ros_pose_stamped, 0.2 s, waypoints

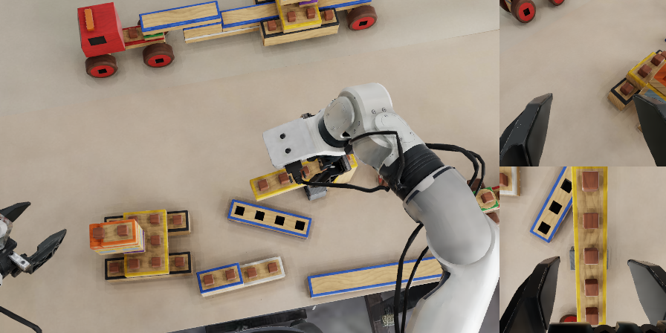R 335 -92 113, -6 26 -96, 97 22 0, 55. L 287 281 120, 65 -56 -51, -65 -76 0, 62. Camera 70 17 929, 31 -3 -95, -10 -100 0
right_pose: {position: {x: 0.3348, y: -0.0920, z: 0.1133}, orientation: {x: -0.618, y: -0.775, z: -0.082, w: 0.106}}
right_gripper: {position: 0.0549}
left_pose: {position: {x: 0.2870, y: 0.2815, z: 0.1200}, orientation: {x: 0.814, y: -0.302, z: 0.465, w: 0.172}}
left_gripper: {position: 0.0616}

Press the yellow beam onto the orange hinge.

right_pose: {position: {x: 0.3304, y: -0.0767, z: 0.1103}, orientation: {x: -0.610, y: -0.769, z: -0.112, w: 0.154}}
right_gripper: {position: 0.0552}
left_pose: {position: {x: 0.2869, y: 0.2816, z: 0.1200}, orientation: {x: 0.814, y: -0.303, z: 0.465, w: 0.172}}
left_gripper: {position: 0.0618}
